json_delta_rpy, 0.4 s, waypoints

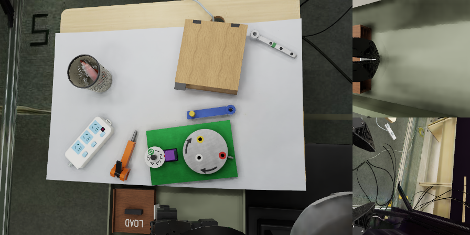R 486 -335 195, 79 22 -57, 27 -96 0, 92. L -66 409 -64, -1 27 -96, -100 0 0, 0. Camera 147 216 865, 10 17 -98, 3 -99 -17

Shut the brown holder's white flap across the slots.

{"left": {"position": {"x": 0.6, "y": 10.6, "z": -5.5}, "rotation": {"roll": 0.4, "pitch": -0.1, "yaw": 0.2}}}
